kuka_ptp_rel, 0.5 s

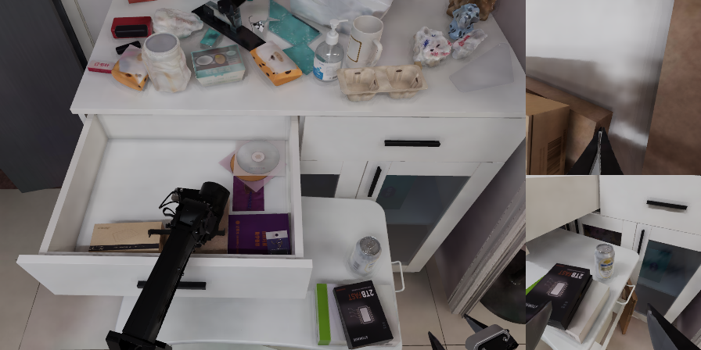R joints -28 36 41 -26 -58 -20, 254 -278 209, 84 48 -26, 50 -87 0, 88. L joints -11 103 119 -84 -33 -19, 391 325 198, 26 48 -84, 29 -87 -40, 0. Camera -33 71 1076, 58 8 -81, 13 -99 0

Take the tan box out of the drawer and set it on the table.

L: PTP_REL {A1 6.79, A2 -0.87, A3 -0.84, A4 1.13, A5 -0.41, A6 8.28}
